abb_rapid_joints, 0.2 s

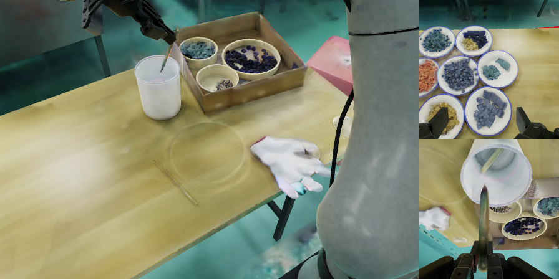R joints -3 32 23 -86 -42 87 -43, 600 -303 238, -22 -60 -77, 94 -33 -2, 14. L joints 4 -65 6 -162 1 125 8, 348 361 404, 48 -1 -87, -1 -100 1, 88. Camera -43 -1 702, 54 -35 -76, -54 -84 1
T_ROB_R: MoveAbsJ [-3.3,32.4,23.1,-86.4,-41.8,86.5,-43.1], vmax, fine, tool0;
T_ROB_R: g_MoveTo 14.0;
T_ROB_L: MoveAbsJ [3.8,-64.9,6.1,-162.2,1.5,125.2,7.8], vmax, fine, tool0;
T_ROB_L: g_MoveTo 87.8;

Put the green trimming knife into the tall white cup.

T_ROB_R: MoveAbsJ [0.3,40.7,20.9,-80.7,-45.5,86.0,-39.6], vmax, fine, tool0;
T_ROB_R: g_MoveTo 0.4;
